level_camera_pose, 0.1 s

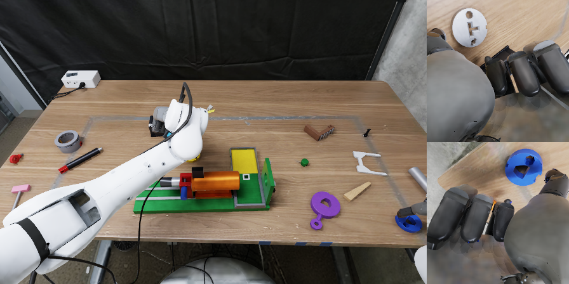R 507 593 279, 0 100 1, -95 1 -33, 71, tips -67 -126 229, -64 -210 228, -27 -140 130, -8 -146 122, 9 -152 116. L -155 603 534, -36 91 -22, -52 0 86, 72, tips -69 131 219, -71 217 218, -28 152 127, -8 158 118, 9 162 111. Camera 642, -1 74 67, 100 2 0
R627648320500600501405501467071t500500500i500500500m500500500r500500500l500500500 L461651383464591478448500586072t500500500i500500500m500500500r500500500l500500500

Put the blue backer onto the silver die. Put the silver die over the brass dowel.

R627653318500600501405500468073 L459653382465591478447500585074
